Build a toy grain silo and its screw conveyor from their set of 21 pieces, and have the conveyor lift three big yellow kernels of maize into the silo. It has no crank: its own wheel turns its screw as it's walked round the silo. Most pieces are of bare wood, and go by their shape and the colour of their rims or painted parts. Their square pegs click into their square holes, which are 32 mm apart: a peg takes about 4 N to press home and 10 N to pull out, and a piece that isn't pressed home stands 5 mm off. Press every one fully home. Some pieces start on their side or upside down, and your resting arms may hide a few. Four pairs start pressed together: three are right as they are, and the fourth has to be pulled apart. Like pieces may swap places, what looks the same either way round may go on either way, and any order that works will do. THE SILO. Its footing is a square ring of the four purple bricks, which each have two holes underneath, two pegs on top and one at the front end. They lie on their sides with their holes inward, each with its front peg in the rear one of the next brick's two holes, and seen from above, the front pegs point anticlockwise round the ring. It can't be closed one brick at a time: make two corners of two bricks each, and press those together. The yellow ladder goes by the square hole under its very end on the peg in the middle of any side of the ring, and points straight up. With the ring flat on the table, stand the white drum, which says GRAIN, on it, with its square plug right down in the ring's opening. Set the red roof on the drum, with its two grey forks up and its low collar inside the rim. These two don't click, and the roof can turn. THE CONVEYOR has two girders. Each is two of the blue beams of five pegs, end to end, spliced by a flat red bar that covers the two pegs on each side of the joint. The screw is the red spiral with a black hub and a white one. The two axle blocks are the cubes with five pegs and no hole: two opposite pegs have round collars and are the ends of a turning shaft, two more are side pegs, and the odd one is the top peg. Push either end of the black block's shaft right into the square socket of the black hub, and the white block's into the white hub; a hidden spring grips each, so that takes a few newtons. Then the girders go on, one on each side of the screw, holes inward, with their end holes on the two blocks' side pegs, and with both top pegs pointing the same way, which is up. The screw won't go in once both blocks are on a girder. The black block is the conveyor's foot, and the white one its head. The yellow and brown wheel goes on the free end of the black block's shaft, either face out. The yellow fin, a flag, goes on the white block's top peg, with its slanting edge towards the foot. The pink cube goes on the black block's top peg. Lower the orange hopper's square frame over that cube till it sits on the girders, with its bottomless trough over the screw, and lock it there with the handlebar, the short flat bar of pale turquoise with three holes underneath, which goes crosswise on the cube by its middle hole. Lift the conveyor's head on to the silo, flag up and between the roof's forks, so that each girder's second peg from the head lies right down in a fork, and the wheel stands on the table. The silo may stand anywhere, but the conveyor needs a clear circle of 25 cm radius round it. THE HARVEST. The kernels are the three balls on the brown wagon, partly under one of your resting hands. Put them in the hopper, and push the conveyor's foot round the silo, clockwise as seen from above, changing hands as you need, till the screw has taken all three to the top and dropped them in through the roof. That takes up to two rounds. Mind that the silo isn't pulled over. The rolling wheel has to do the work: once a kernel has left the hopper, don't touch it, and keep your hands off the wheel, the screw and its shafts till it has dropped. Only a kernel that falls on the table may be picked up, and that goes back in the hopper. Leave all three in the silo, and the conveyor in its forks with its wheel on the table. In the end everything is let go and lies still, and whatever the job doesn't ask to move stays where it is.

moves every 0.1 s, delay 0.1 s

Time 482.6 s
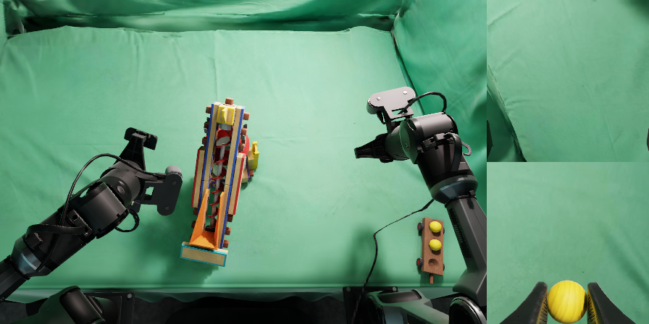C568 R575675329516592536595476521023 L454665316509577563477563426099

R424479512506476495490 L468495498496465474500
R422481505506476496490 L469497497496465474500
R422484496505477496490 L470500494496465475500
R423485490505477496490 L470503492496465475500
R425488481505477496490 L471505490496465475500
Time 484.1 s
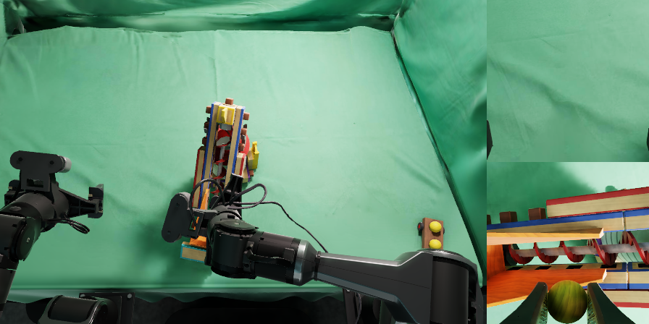C568 R490677294484587547523457587023 L420666305493578562599511498099

R491494484503496499490 L495507493499489492500
R497493494 L497506496499493495500
R500491499 L499504498499496497500
R500488502502501502490 L500503499
R501488502502501502490 L500503499
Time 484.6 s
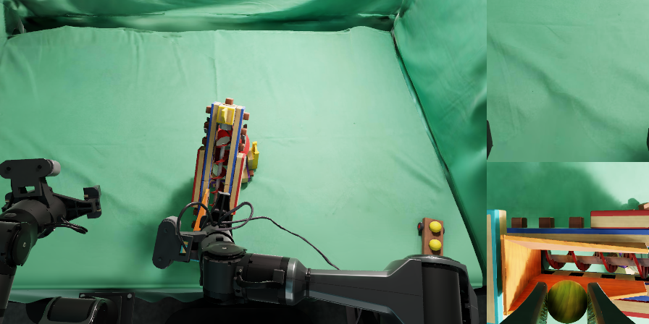C568 R487679288483587546516456588023 L419667303492579561600503510099

R501488502502501501490 L499503499
R501488502502501502490 L499502499
R500489502502501502490
R500491501
R499493501
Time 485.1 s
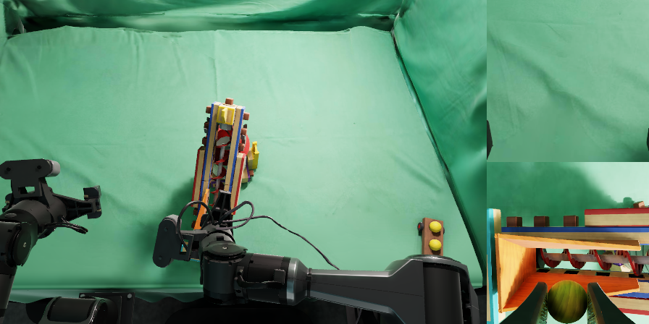C568 R487678289484586548517455588023 L419667303492579561599502510099

R500496500
hold
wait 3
R499508504
R497515508
R496522510
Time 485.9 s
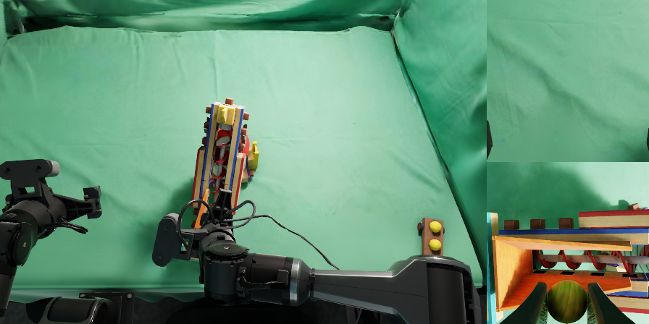C568 R487676289482586548517454587023 L419668303492579561599502511099

R495527513
R496526512
R496523511
R497516507
R499512504
